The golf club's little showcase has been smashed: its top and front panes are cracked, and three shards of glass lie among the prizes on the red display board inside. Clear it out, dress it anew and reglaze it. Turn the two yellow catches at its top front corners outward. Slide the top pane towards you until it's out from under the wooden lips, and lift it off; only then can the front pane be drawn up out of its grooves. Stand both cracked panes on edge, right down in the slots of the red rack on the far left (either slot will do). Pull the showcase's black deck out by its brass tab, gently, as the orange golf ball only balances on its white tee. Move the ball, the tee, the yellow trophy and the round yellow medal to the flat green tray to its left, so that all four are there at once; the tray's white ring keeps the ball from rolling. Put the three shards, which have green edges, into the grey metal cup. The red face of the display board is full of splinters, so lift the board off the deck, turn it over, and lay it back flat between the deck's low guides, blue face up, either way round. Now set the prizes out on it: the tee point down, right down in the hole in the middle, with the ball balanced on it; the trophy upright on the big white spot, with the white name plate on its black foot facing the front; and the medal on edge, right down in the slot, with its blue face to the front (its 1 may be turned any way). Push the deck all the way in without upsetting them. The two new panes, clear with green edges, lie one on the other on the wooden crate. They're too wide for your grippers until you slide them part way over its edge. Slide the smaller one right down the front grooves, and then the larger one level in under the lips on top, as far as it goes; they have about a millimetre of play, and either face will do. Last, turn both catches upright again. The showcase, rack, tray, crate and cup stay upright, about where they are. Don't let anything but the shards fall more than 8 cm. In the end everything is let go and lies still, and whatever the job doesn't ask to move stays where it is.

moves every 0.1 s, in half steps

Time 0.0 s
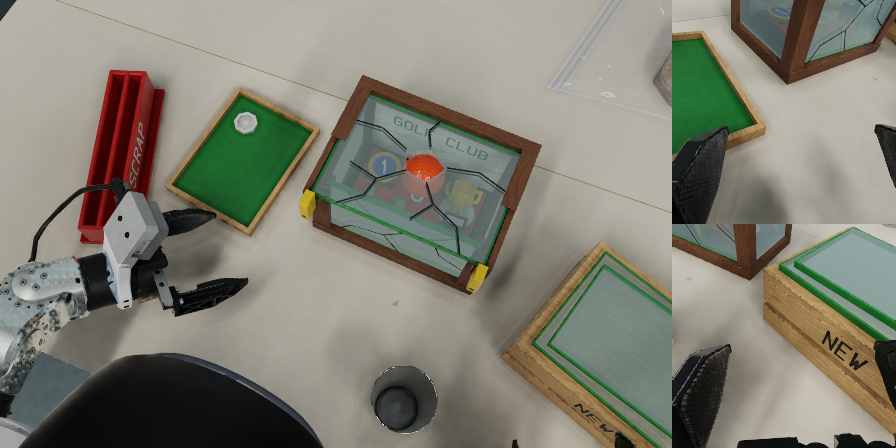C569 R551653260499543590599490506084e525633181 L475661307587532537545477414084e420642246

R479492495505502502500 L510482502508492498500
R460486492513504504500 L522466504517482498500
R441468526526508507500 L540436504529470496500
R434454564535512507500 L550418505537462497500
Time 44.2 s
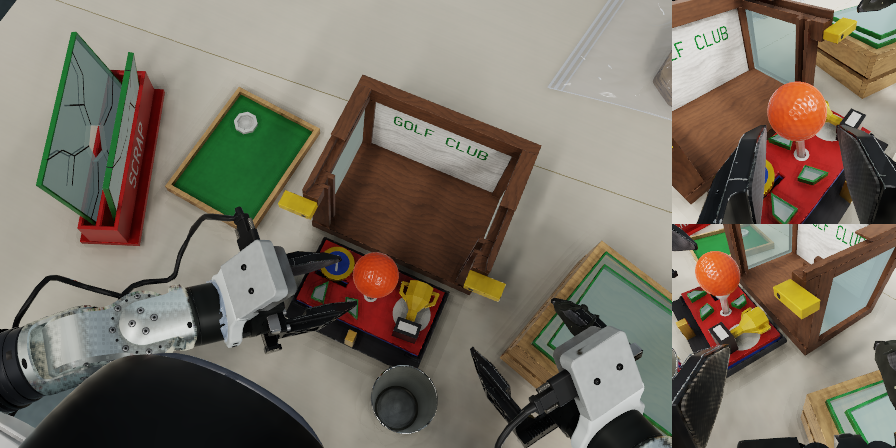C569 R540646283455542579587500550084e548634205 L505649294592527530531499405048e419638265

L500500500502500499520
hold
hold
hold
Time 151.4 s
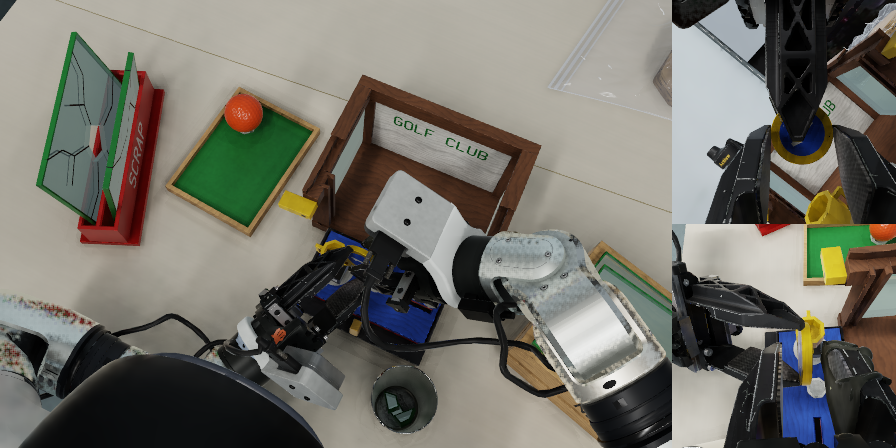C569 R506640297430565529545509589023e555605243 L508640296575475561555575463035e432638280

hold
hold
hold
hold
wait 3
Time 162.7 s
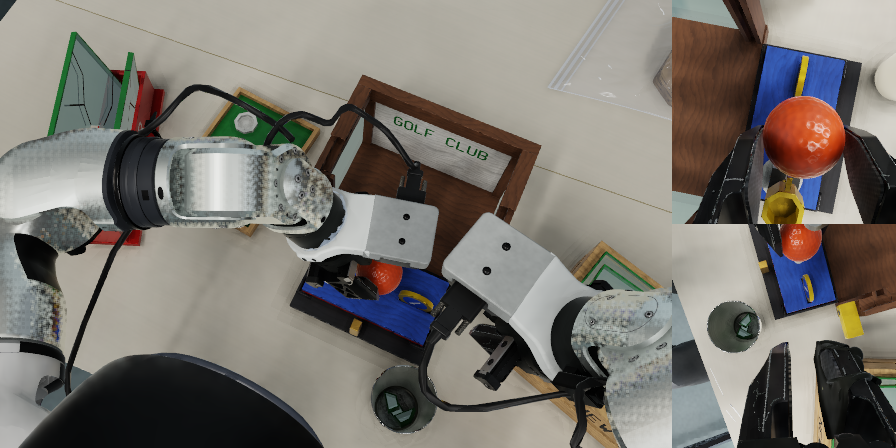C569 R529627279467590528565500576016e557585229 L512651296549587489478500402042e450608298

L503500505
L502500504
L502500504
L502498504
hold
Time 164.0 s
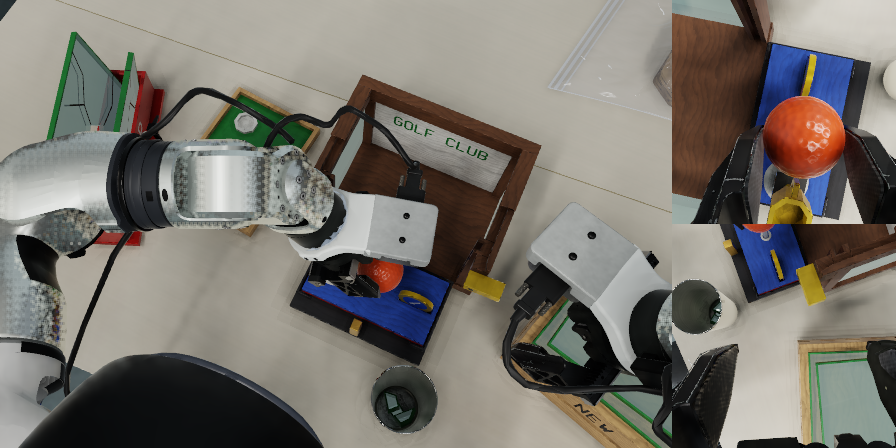C569 R545631282465589529571505570078e558588227 L513653297549586490479500402042e450610298

R644536529499518503508 L500512500
R630540520497520504500 L498510501
R625544514498524505500 L498506501
R590546500498526505500
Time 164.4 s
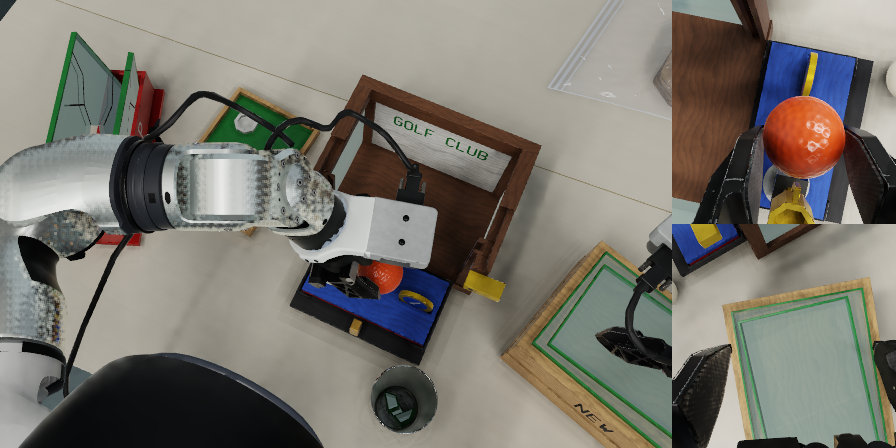C569 R566640286465588531579510560083e559594232 L513654297549586490479500402042e450610298

R568544492499530507500
R538532487498524505500
R519524492501518506500
R504510500502508504500
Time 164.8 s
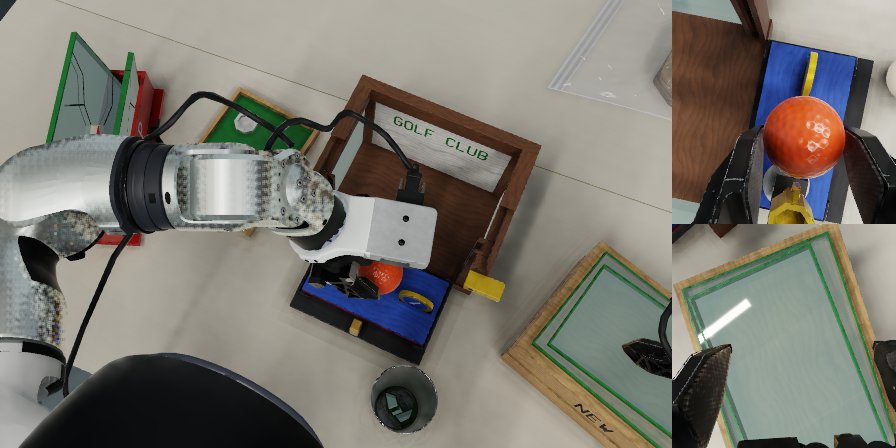C569 R573647283467588534586514549083e559598233 L513654297549586489479500402042e450610298

hold
R499496503
R497496504
R497496504
R499496503
R499496503
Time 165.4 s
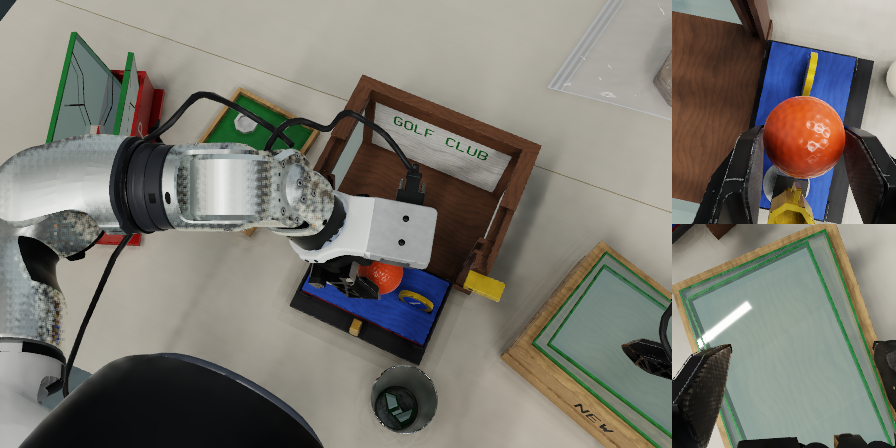C569 R573647283467588535587514548083e559599233 L513654297549586490479500402042e450610298

hold
hold
hold
hold
R497510499 L500500500500500500517
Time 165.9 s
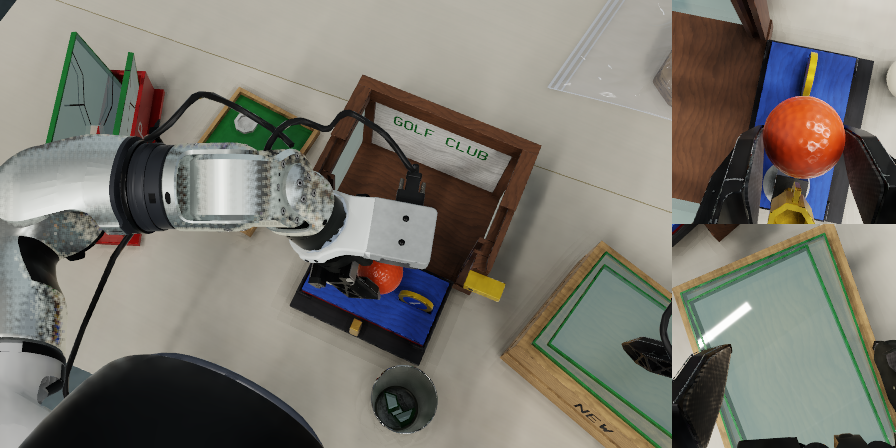C569 R573647284467587535587514548083e559599233 L513654297549586490479500402044e450610298

R497520499 L500500500500500500517
R496526497 L500498500500500500511
R498524496
R492516493 L495482503
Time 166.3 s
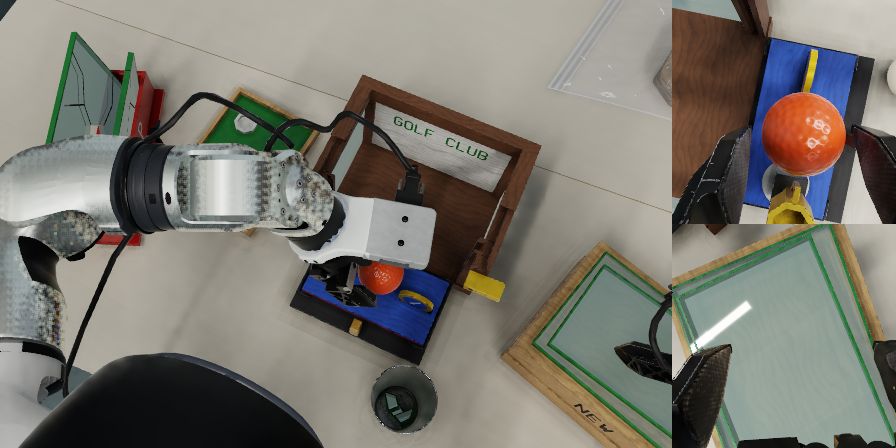C569 R573650283467588535587514548083e559600232 L512654297549587490480500402057e449610298

R488510490 L488464504
R482506482 L478442500
R477504478 L475432491
R476502472 L459414483496502493500
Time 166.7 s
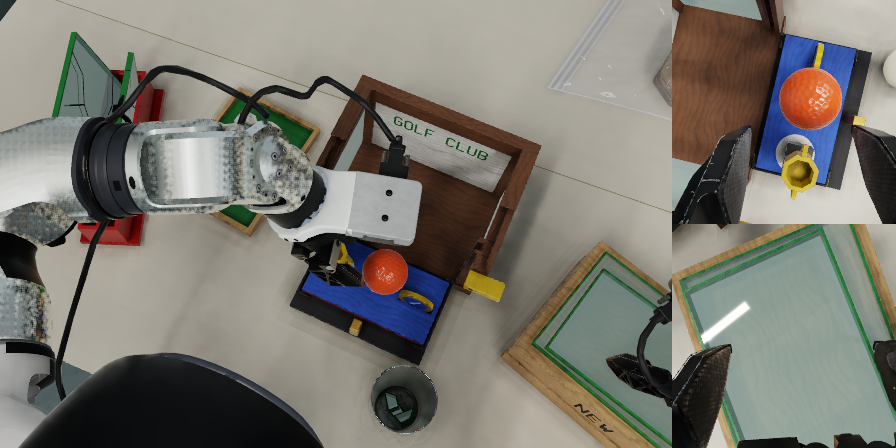C569 R570651281468587536587512548083e560599228 L508644300550587493482503402057e444605297

R471504470 L449402475495502487500
R467506472 L437428454496500466500
R469506471 L433462440495494448500
R470506473 L455528427495488439500
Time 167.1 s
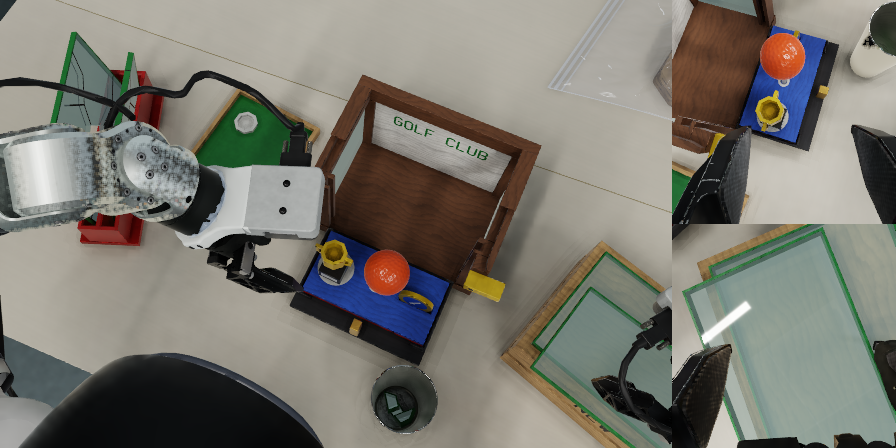C569 R567651276468587536587512547083e561597222 L494638295564577495491501400057e426603289

R472506472 L489556427503482433500
R486500487 L527570434506470434500
R501494502 L544558454511458435500
R506486508 L550546474509450448500
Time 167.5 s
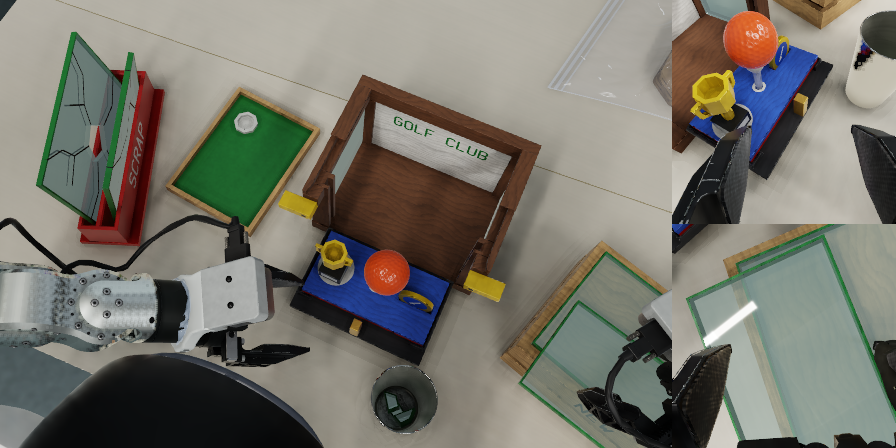C569 R563650274465587535586515548083e560596219 L496652286586550513514502401057e415609277

R509476504 L538546487507448467500
R506478499 L533536494505454479500
R505482497 L521538496503460489500
R505490497 L514530493501472493500
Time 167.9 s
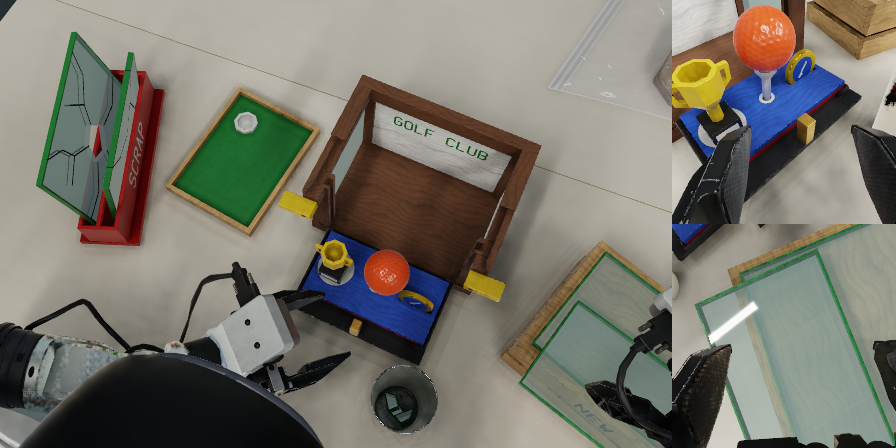C569 R564647275465587535586515548083e560595220 L502658286585535539542501409057e418630273

R504494498 L511526490500478496500
R504498500 L506516490499490498500
R504498500 L502510487
R504498500 L498506488
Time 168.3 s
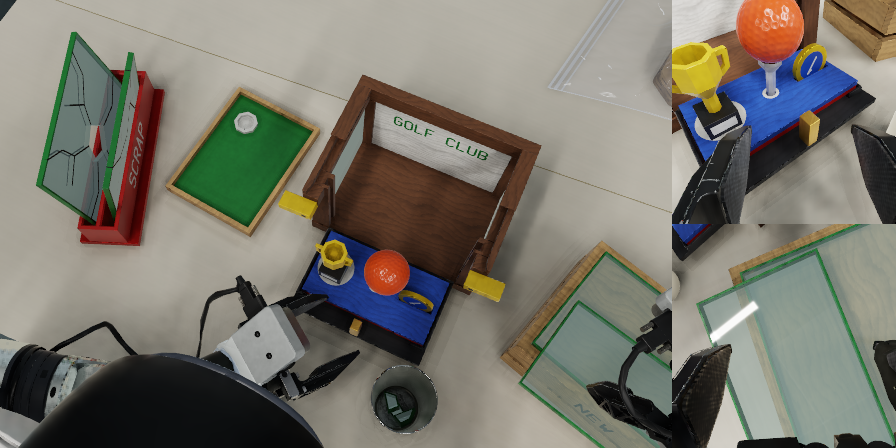C569 R564646275465587535586515548083e560595220 L503660287582534546549502413057e420636270

L499502485
L501500484
L501500484495502498500
L502498487
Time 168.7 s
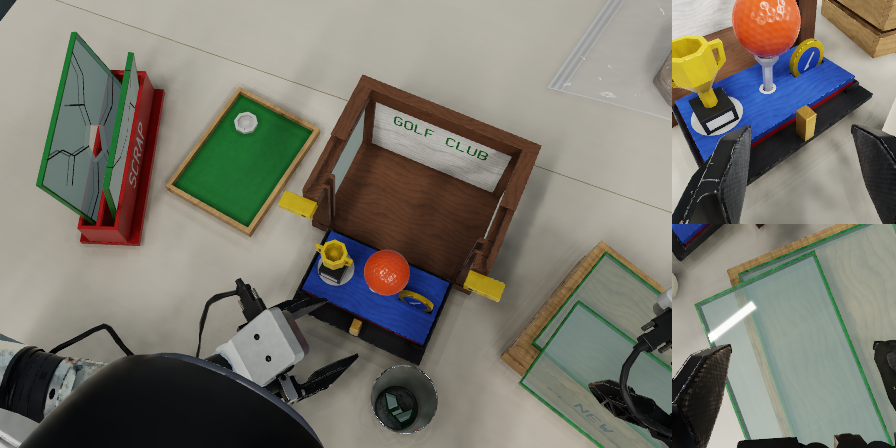C569 R564646275466587536586514548083e560595220 L503661285582535546548501412057e420636270

L503498492
L502498495
hold
hold
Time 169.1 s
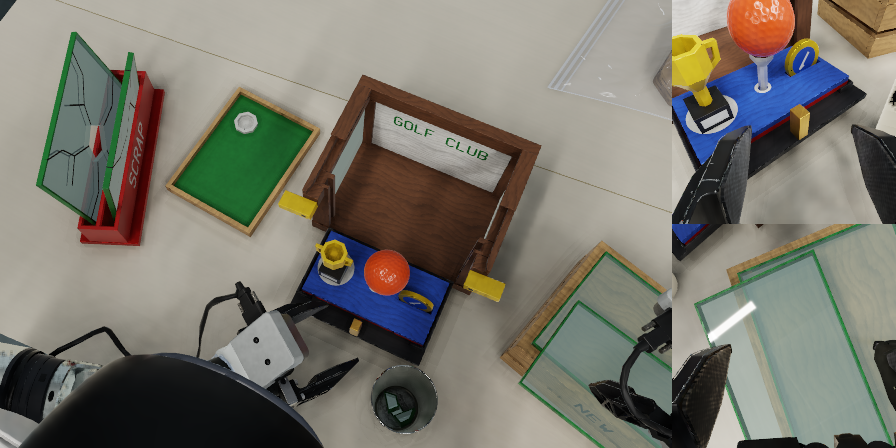C569 R565646275466587535587514548083e560595220 L503661285582534545548500412057e420636270

hold
hold
R497494504503488489460 L512508505500500500465
R495488507507478478460 L522514511500500500465
R488480511520464460461 L526522516501500502478
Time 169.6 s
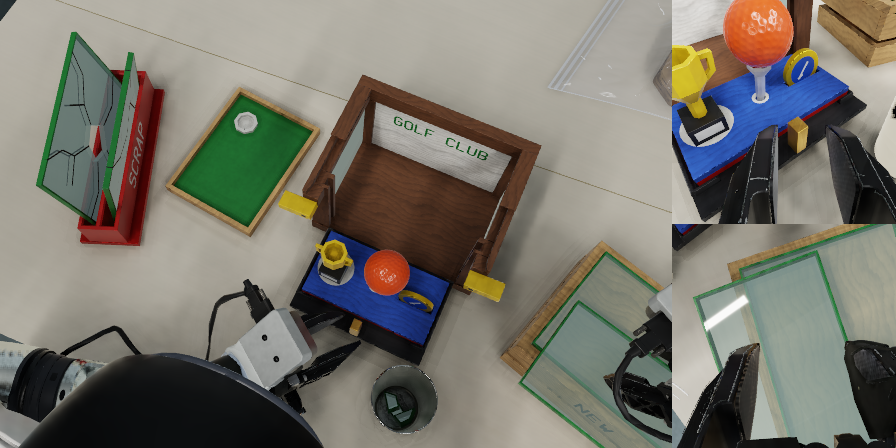C569 R564645275471589535584506555044e560594218 L506661286583532546548500413025e422638270

R484474513530456446480 L522526516500500504495
R473476500544458441492 L512520510
R464480492554466440500 L503514505
R453486479562474445500 L499508503
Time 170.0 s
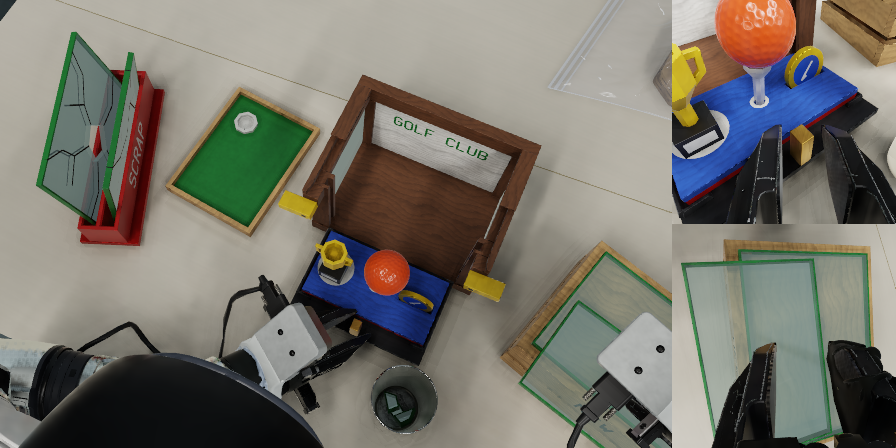C569 R563641273496584554567462564030e556589206 L508663287583533546549500413022e425640271

R443488478568474449500 L499506503
R444492471570476452500 L499506503
R437496465572476456500 L499504503
R443502455570472457500
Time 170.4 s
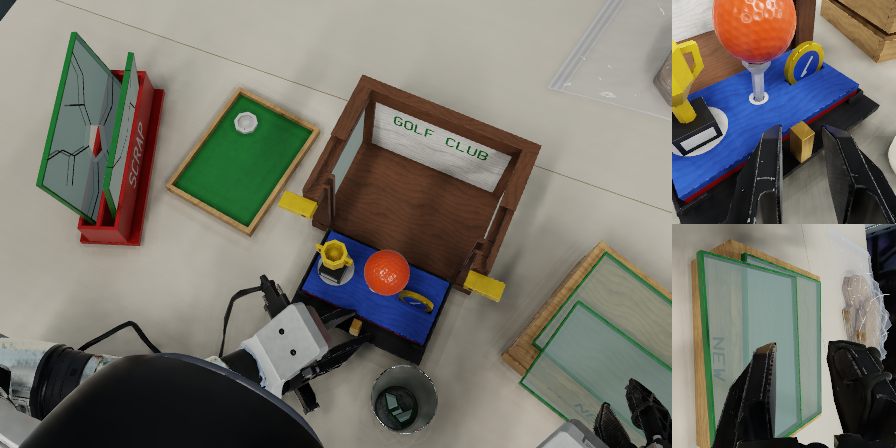C569 R558639267512552584540420544030e549585195 L508663287582534546548500412022e425640271

R447508446567468456500
R454524434557456454500e540538533
R463538420547450453500
R485548436541452458500
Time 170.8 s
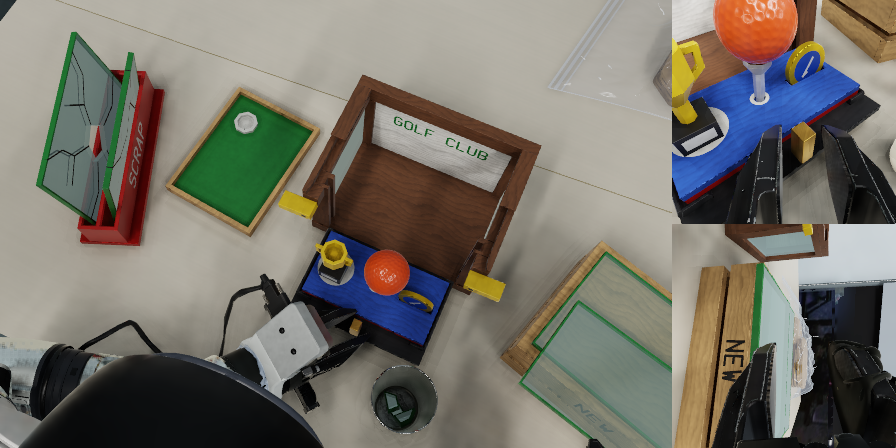C569 R552644257498518598507402518030e554591200 L508663287582534546548500412022e425640271

R499552460540454468500
R517552489525476487500
R531540508514494502500
R530524514507504510500
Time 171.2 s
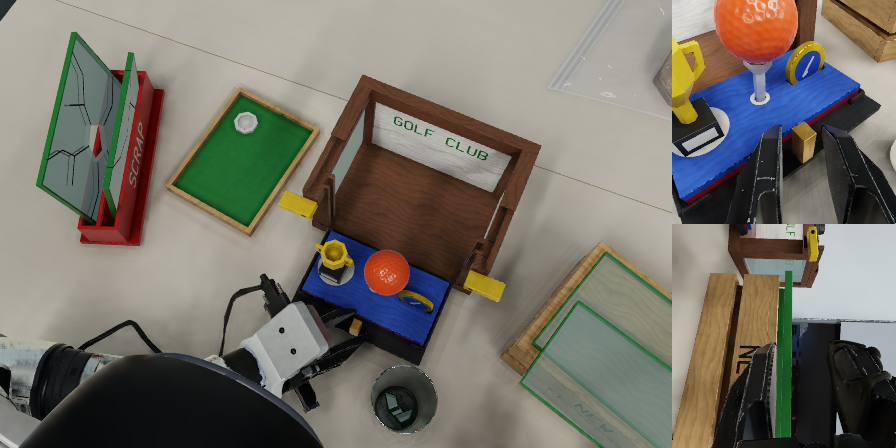C569 R553651258483501599497400500030e559605207 L508663287582534546548500412022e425640271

R523518513503506510500e500528500
R513512502498506505500e497514490
R504506500
hold
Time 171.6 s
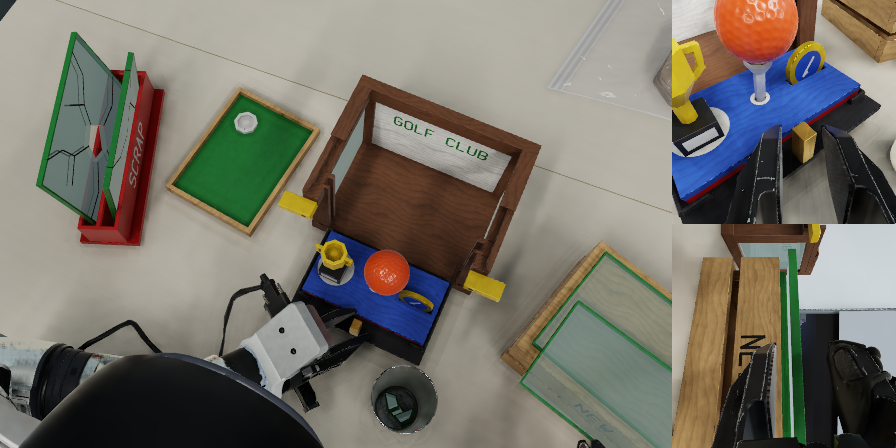C569 R556651260486498599500400498030e559608207 L508663287582534546548500412022e425640271

R496508493
R495508491
R494510489
R495508491
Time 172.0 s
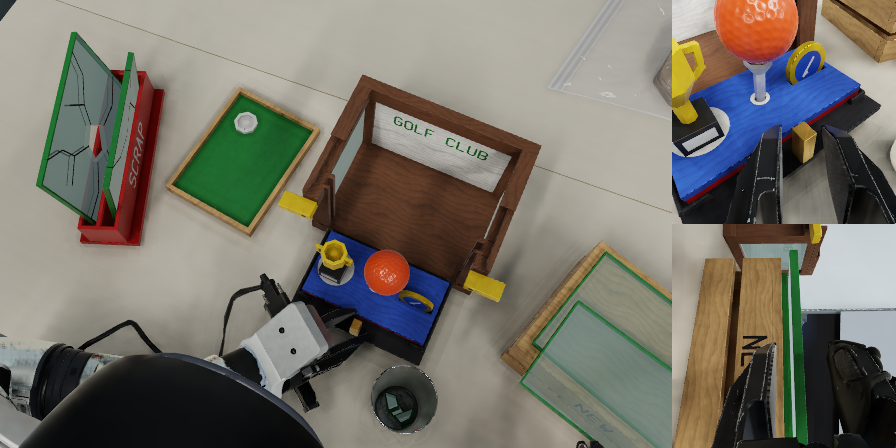C569 R556652259486499599500400499030e559608207 L508663287582534546548500412022e425640271

R499506494
R500502496
hold
hold
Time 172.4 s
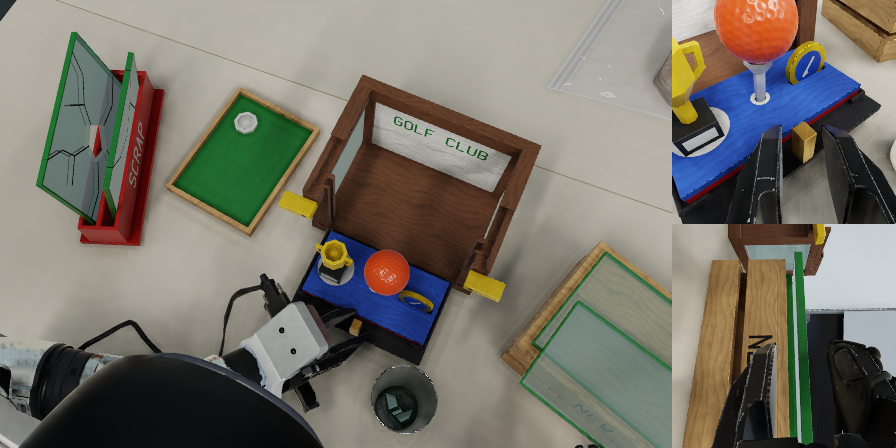C569 R556653258486500599501400500030e559608206 L508663287582534546548500412022e425640271

hold
hold
R497498520 L500500500500500500485
R491498539502498499500 L500500500500500500485
R490496550 L503500505500498500492
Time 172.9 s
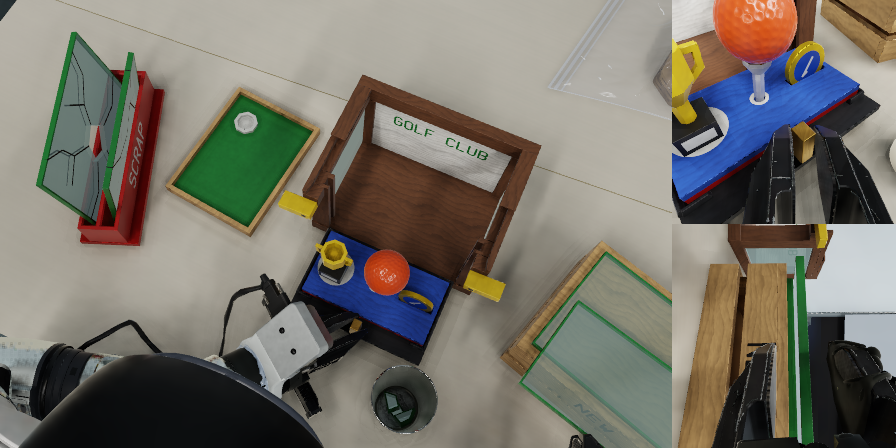C569 R555653262485500599500400500030e559608207 L508663287582534545548500412012e425640271

R490496550 L506500511500496500495
R497496533 L509502518500494500495
R499496519 L510502519498492501495
R502496508 L514502527498490501490
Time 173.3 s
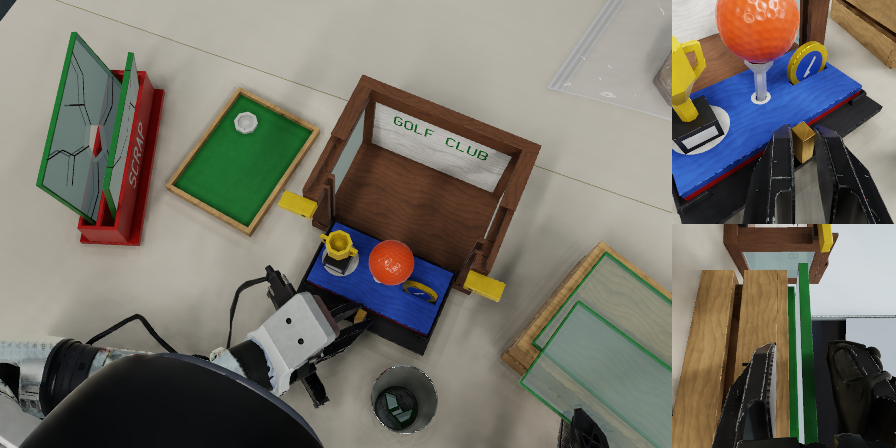C569 R554653266485501599500400500030e560609209 L510663290581534548551500414012e427641272

R500496509 L516500530498490501490
R500496509 L518502534500490500490
R500496509 L518500534500490500490
R501496506 L519500535500488500490
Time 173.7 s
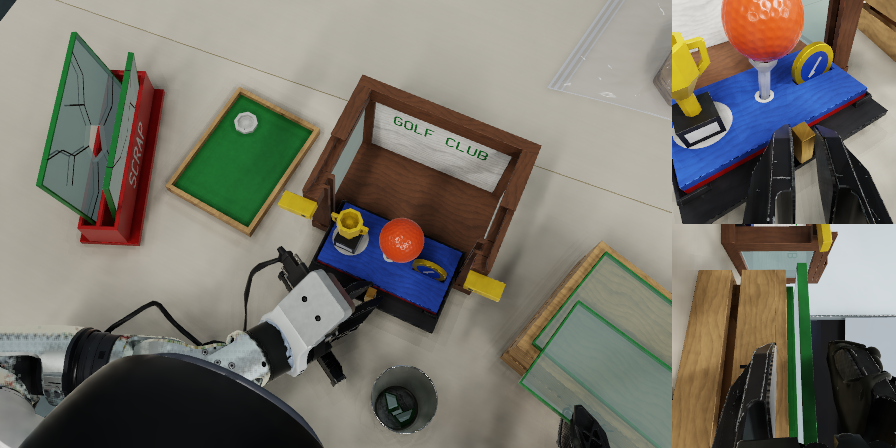C569 R554652267485500599500400500030e560609209 L512663296577534553556501417012e431642274

L517502536500488500490
Re497504490 L517502536500488500490
Re496504488 L517502536500488500490
R498496501 L517502536498488501490
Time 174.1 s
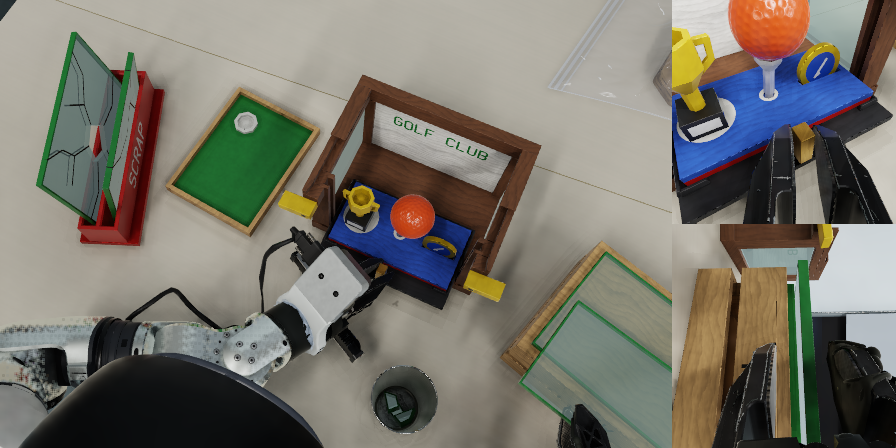C569 R554652267486499599501400499030e559609208 L515663303574534558562501421012e435643275

R499496503 L515502537498488501490
L515502537498488501490
R500502496 L517502536500488500490
R500504496 L513502529500490500490
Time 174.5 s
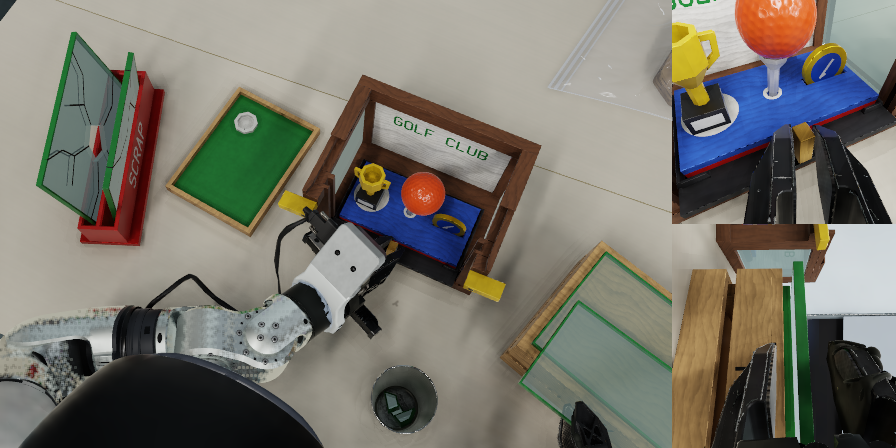C569 R554652267486499599500400499030e559609208 L518663309570534563567501426012e440644277

L509502525501492502490
L509500518
L508500516500496500490
L507500514500496500490e515506494
